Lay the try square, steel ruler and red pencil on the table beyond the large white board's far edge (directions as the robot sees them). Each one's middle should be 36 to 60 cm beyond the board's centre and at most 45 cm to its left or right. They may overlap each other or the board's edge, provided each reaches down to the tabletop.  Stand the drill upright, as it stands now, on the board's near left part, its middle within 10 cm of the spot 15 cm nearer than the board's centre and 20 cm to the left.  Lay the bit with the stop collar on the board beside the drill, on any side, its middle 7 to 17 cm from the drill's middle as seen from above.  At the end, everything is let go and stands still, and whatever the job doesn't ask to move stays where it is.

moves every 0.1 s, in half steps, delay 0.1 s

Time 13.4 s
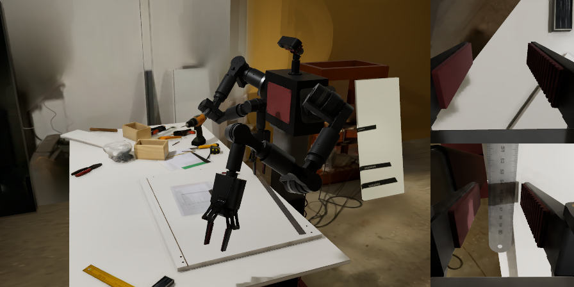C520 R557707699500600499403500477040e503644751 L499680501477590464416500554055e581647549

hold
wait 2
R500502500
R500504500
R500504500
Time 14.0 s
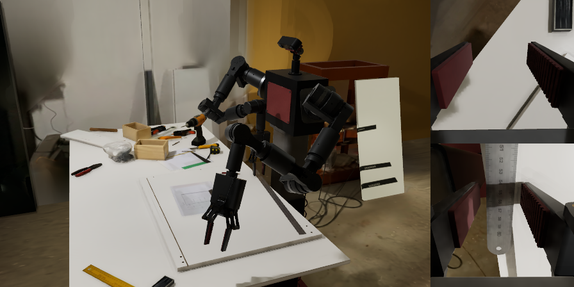C520 R557708699500600500403500476040e503644751 L499680501477590464416500554055e581647549

R500506500
R500506500e486486497
R500506500e482482496
R498504499
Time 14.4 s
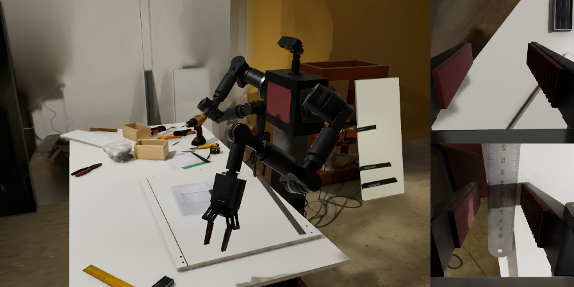C520 R557710699500600500403500476040e501643751 L499680501477590464416500554055e581647549

R498504499
R500500500
R500500500
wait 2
R500500500500500500460
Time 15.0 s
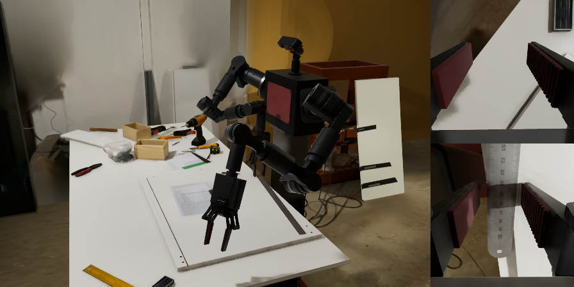C520 R557710699500600500403500476041e501642751 L499680501477590464416500554055e581647549

R500500500500500500460
R502500501500500500471
R502500501500500500473
R502500501501500498473
R502500501501500498473
R502486501
